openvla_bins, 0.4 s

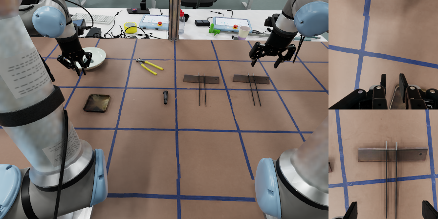R 413 -180 750, 0 56 83, 99 9 -6, 89. L -363 -163 789, -1 65 76, 98 -13 12, 23. Camera 591, 1 -65 -76

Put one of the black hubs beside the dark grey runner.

128 128 128 128 128 128 255 50 152 115 129 120 119 67
